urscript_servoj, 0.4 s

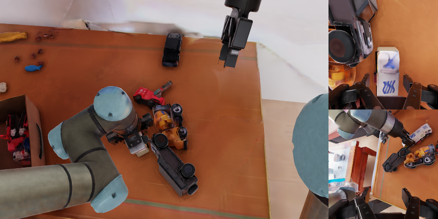R joints 97 -68 60 -45 -74 93, 440 -118 348, -61 21 -77, 79 6 -61, 65. L joints 34 -87 134 -145 -79 -83, 391 137 55, 24 0 -97, -46 88 -11, 69. Camera -7 -16 856, 52 7 -85, 4 -100 -5
servoj([1.6952, -1.1933, 1.0480, -0.7853, -1.2850, 1.6245]) # right
rq_move(65) # right
servoj([0.5911, -1.5120, 2.3360, -2.5351, -1.3727, -1.4514]) # left
rq_move(55) # left

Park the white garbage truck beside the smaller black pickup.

servoj([0.5936, -1.4921, 2.3411, -2.5595, -1.3732, -1.4492]) # left
